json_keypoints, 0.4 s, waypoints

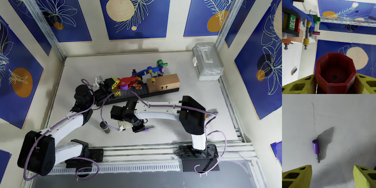R 147 3 99, 24 -12 -96, 95 24 20, 49. L 296 99 256, 57 -82 -3, 12 5 99, 40. Camera -196 -23 941, 53 1 -85, -3 -100 -3
{"right": {"points": [118.5, 17.5, 214.2, 114.3, -5.5, 91.5, 179.9, 11.1, 105.6]}, "left": {"points": [227.7, 197.5, 259.5, 299.6, 100.2, 285.9, 292.5, 97.5, 226.1]}}

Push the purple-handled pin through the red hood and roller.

{"right": {"points": [128.0, 18.9, 194.0, 103.7, -14.7, 76.1, 171.4, 0.9, 78.2]}, "left": {"points": [227.7, 197.5, 259.5, 298.8, 100.0, 279.9, 293.2, 97.8, 232.1]}}
